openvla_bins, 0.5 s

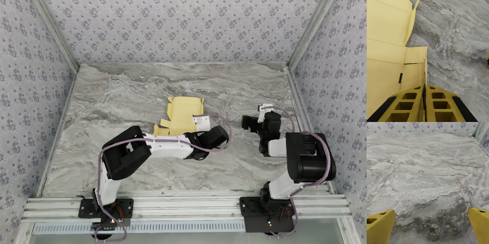R 333 -21 1050, 5 -49 87, 100 3 -4, 93. L 108 49 996, 24 -27 93, 94 -19 -29, 1. Camera 942, 0 -52 -86

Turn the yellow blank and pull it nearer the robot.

128 128 128 128 128 128 255 124 129 127 129 143 115 0
